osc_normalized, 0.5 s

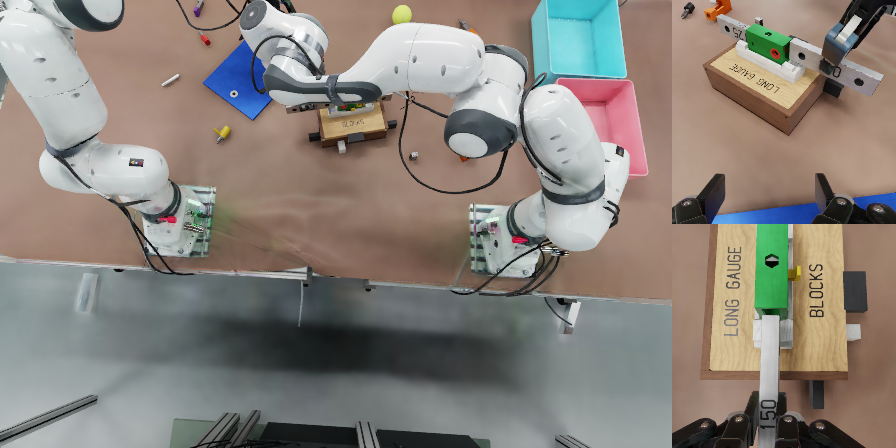R 318 115 134, 6 -26 -96, -97 -23 0, 15. L 508 202 161, -44 -51 -74, -76 65 1, 73. Camera -246 9 1035, 22 1 -98, 6 -100 0

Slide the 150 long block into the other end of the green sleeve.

[0.001, -0.002, 0.001, 0.000, 0.000, 0.000, 1.00, 0.000, 0.000, 0.000, 0.001, 0.002, 0.003, -0.74]
